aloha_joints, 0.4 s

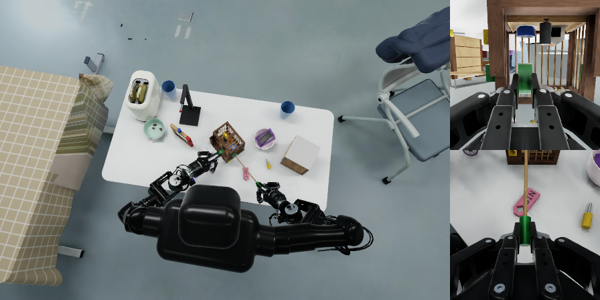R joints 45 -69 -19 122 58 7 16, 239 -199 102, 48 51 -71, 73 -69 -1, 15. L joints -1 11 -48 -89 -21 -1 5, 366 28 97, 69 -67 -27, 69 72 0, 16. Camera 10 -71 1444, 28 5 -96, 14 -99 -1
[-0.021, 0.197, -0.844, -1.545, -0.368, -0.023, 0.085, 0.18, 0.789, -1.197, -0.329, 2.132, 1.004, 0.126, 0.271, 0.17]

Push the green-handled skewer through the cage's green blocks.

[-0.136, 0.088, -0.833, -1.427, -0.365, 0.012, 0.077, 0.15, 0.815, -1.144, -0.302, 2.125, 1.049, 0.078, 0.291, 0.00]
